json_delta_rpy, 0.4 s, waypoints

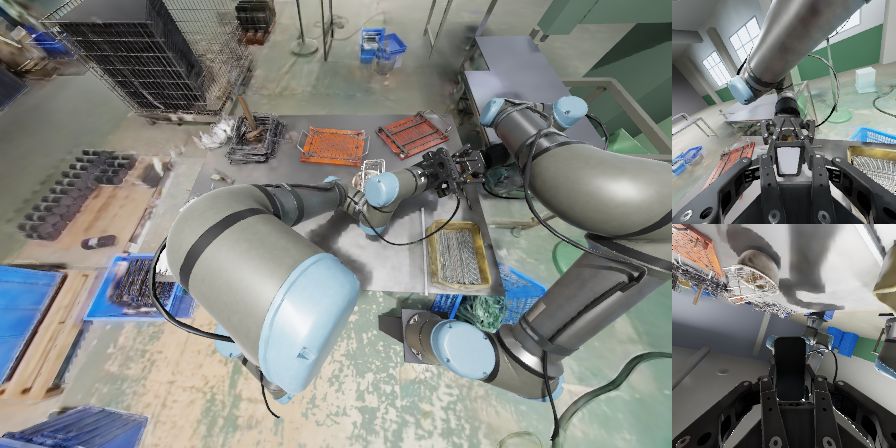R 497 -320 240, -38 92 -9, -86 -39 -33, 45. L 479 -309 276, 49 -82 -31, -86 -38 -34, 46. Camera 66 6 753, 41 6 -91, 6 -100 -4

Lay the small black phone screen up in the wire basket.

{"right": {"rotation": {"roll": 0.0, "pitch": 0.1, "yaw": 0.1}, "grip": 0.76}, "left": {"grip": 0.06}}
